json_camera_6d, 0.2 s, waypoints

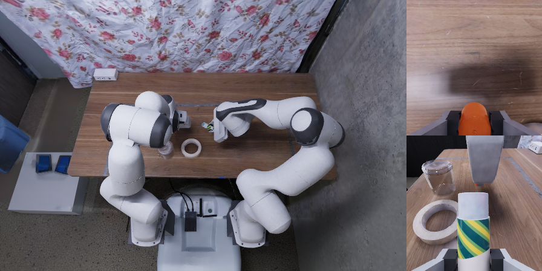R 43 -42 1314, -70 31 64, 1 -89 45, 26. L -167 -39 1359, 4 45 89, 100 -1 -4, 25. Camera 1257, -1 -46 -89
{"right": {"position": [0.043, -0.042, 1.314], "rotation": [-0.710, -0.326, -0.624, 0.012, -0.892, 0.452], "gripper": 0.026}, "left": {"position": [-0.167, -0.039, 1.359], "rotation": [0.011, -0.892, 0.453, 0.999, -0.008, -0.040], "gripper": 0.025}}

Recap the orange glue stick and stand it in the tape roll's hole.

{"right": {"position": [0.043, -0.042, 1.314], "rotation": [-0.711, -0.326, -0.623, 0.012, -0.891, 0.453], "gripper": 0.015}, "left": {"position": [-0.143, -0.051, 1.326], "rotation": [0.011, -0.891, 0.453, 0.985, -0.069, -0.159], "gripper": 0.015}}
